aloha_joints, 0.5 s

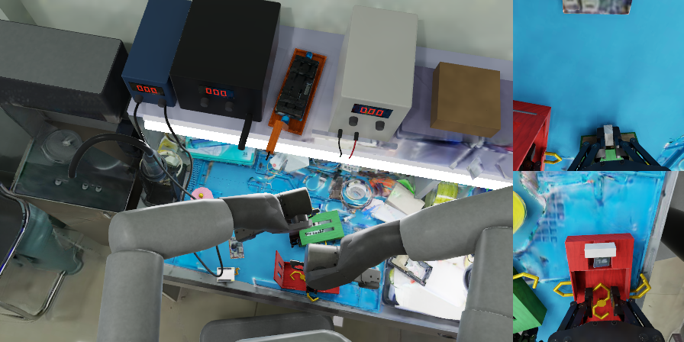R joints 87 27 -129 -110 -89 -50 15, 267 -103 65, 0 0 -100, -98 19 0, 22. L joints -85 -3 122 -69 101 -53 14, 379 -70 66, 1 -7 -100, 99 13 0, 10. Camera 127 42 1163, 37 -3 -93, -8 -100 0
[-1.478, -0.060, 2.128, -1.212, 1.755, -0.929, 0.246, 0.14, 1.526, 0.468, -2.243, -1.923, -1.559, -0.879, 0.262, 0.31]

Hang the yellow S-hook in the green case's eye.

[-1.532, 0.051, 2.086, -1.315, 1.717, -0.904, 0.256, 0.00, 1.611, 0.544, -2.223, -2.000, -1.550, -0.902, 0.204, 0.17]
